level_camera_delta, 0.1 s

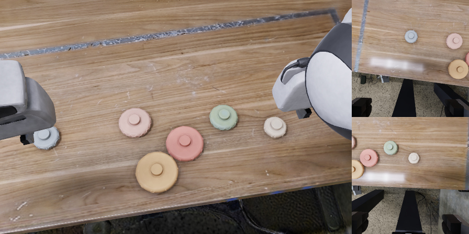R 234 484 283, 1 100 -3, 98 -1 18, 78. L -261 496 225, 0 100 1, 96 -1 27, 78. Camera 797, 0 88 48, 100 0 0

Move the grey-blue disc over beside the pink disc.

L480587555491474492500
